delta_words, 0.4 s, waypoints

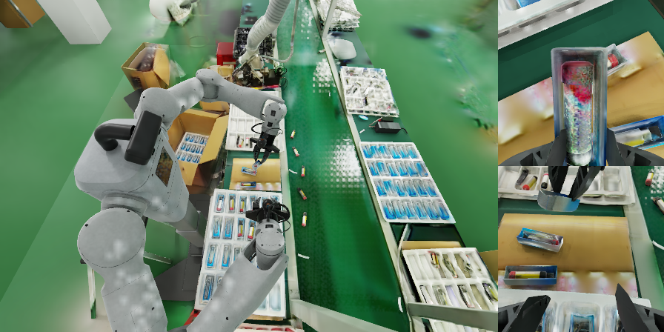R 59 725 287, 2 56 83, 100 -2 -1, 45. L 40 801 499, -27 83 -49, -87 0 49, 25. Camera 917, -1 86 52, 100 1 0

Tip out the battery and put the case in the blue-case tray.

R left 4 down 18 away 72 tipaway 27 ccw 1 tipleft 1 close 1 L right 12 up 32 near 38 tipnear 18 ccw 24 tipleft 6 close 11
